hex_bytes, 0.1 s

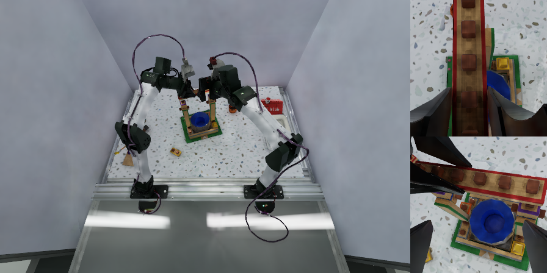R -21 580 596, -56 38 74, 83 19 52, 85. L -94 629 644, 83 48 27, 28 5 -96, 32. Camera 932, -4 86 51, 100 5 0

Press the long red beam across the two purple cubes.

8008008008008008000008078038007FD7F3800FF8
